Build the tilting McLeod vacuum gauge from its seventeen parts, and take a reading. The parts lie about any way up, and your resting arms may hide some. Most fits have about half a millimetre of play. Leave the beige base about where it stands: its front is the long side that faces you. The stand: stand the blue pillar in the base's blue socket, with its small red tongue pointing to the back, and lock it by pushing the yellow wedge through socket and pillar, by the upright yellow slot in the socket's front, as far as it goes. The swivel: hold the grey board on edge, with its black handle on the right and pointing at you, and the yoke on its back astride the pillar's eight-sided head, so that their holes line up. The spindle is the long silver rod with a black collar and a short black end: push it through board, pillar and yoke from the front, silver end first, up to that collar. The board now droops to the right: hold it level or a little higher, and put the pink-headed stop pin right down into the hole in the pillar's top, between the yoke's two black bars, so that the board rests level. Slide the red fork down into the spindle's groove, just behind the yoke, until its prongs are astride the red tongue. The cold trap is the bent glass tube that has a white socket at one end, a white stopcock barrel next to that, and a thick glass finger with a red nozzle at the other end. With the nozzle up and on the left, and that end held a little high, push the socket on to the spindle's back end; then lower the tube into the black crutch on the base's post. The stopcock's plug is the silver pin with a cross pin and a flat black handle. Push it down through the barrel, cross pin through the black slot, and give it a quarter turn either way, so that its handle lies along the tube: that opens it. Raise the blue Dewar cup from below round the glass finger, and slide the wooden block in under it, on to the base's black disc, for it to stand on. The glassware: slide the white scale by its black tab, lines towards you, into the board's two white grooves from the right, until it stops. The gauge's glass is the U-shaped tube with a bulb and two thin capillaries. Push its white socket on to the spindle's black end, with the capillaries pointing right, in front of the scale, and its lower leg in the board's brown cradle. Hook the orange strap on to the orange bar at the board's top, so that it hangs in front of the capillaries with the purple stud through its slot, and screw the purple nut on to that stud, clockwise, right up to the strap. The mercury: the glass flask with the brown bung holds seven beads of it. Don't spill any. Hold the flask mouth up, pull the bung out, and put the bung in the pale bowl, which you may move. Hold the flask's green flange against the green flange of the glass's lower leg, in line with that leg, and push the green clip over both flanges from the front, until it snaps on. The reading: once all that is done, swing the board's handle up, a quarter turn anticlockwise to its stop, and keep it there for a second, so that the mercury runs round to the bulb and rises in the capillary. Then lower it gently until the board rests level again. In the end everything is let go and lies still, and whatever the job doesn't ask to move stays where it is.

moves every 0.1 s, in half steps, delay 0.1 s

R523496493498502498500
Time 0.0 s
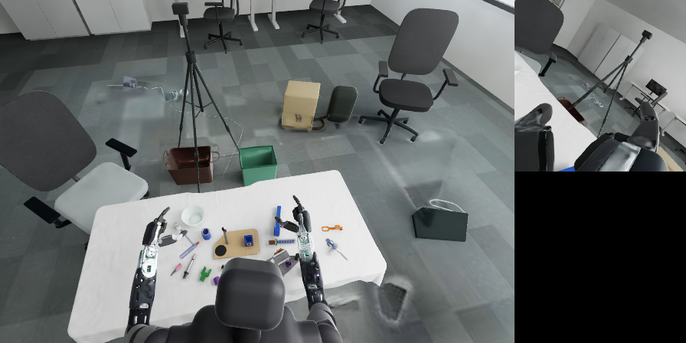C551 R534738393433496574562443554101e561769296 L418734376561521576441447561097e403750275

R545494486496504499500
R572492479496508497500
R585490473494510497500
R607488468491512495500
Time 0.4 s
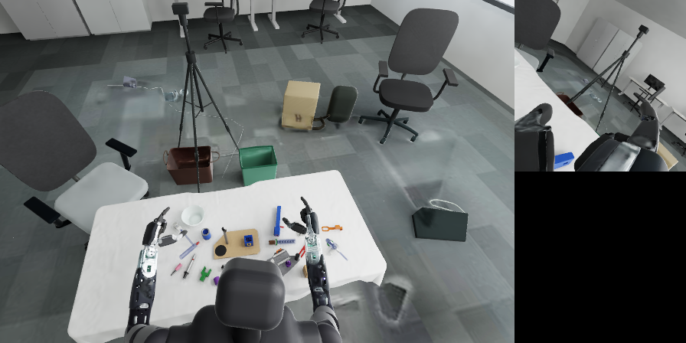C551 R544736390436499577564444553101e566769292 L418734376561521576441447561097e403750275

R619486465491514495500
R626484462489514493500
R628484460489514493500
R628484460491514493500
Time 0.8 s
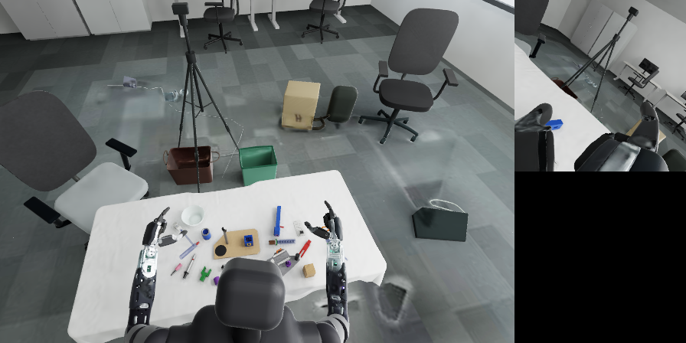C551 R568733383443506582567445551101e576767285 L418734376561521576441447561097e403750275

R624484460489514495500
R609486466491512495500
R595490472491512495500
R553496485496506497500
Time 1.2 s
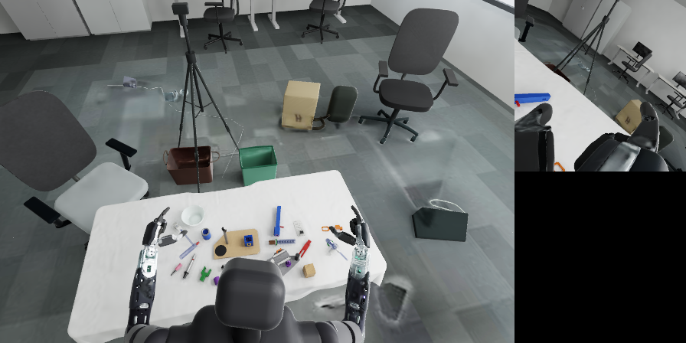C551 R592729376451514586569446548101e585762279 L418734376561521576441447561097e403750275

R518500496
hold
hold
hold
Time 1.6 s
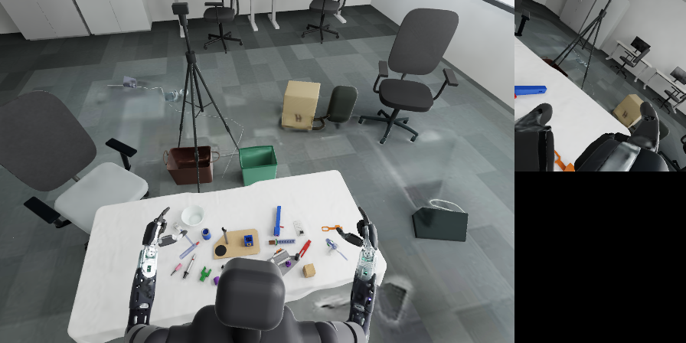C551 R596729375453515587569446547101e587761278 L418734376561521576441447561097e402750275

L485488492502498500500
L472476485502496498500
L455464475502494498500
L448458470504492498500
L435448466504490498500
